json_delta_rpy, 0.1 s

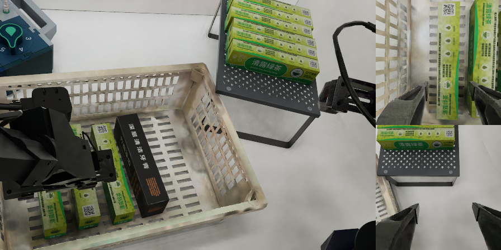R 221 -246 267, 59 -16 -79, -26 -97 0, 69. L 195 199 93, 35 11 -93, 16 -99 -5, 52. Camera -118 201 713, 54 -31 -78, -18 -95 26

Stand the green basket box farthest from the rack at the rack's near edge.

{"left": {"position": {"x": -0.3, "y": 0.4, "z": -7.3}}}
